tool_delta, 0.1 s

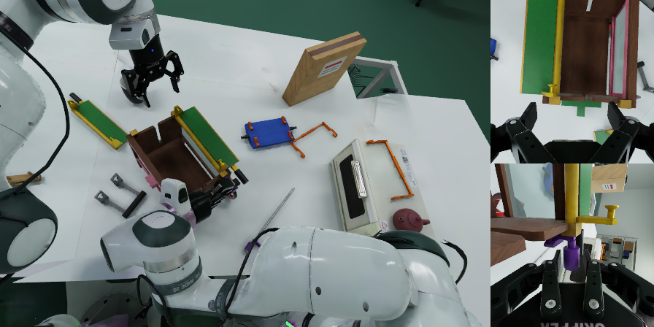R 88 652 243, 72 38 58, 29 -92 24, 36. L -119 562 447, 22 94 -27, -74 -2 -68, 87. Camera 868, 17 89 43, 98 -19 0

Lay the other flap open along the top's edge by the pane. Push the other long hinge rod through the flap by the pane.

R500500500500500500501 L452520490496490500500
